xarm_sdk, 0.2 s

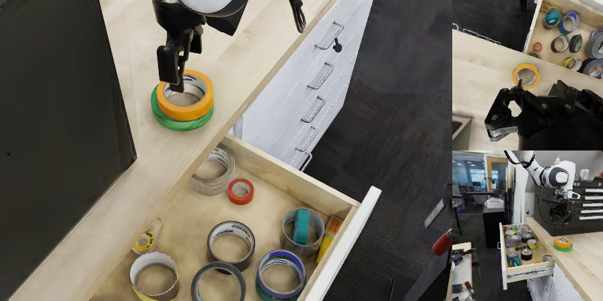R 641 -63 141, -2 0 -100, -9 100 1, 83. Camera 369 470 756, 20 -54 -82, -93 -36 0
arm.set_servo_cartesian([641.1, -63.0, 140.6, 179.6, -1.3, -175.1])
arm.set_gripper_position(845)

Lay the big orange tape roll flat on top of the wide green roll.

finish()
